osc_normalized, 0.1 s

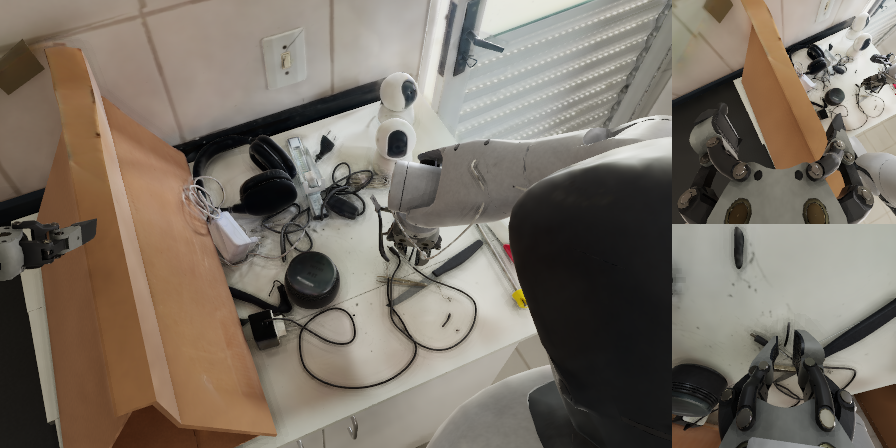R 474 -73 15, 15 -9 -98, -53 -84 0, 18. L 455 441 415, 73 -31 -61, -40 -92 -1, 121. Camera -1 261 956, 52 -20 -83, -36 -93 0

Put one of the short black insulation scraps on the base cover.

[0.002, 0.000, -0.002, 0.000, 0.000, 0.000, 1.00, 0.000, 0.000, 0.000, 0.000, 0.000, 0.000, -1.00]
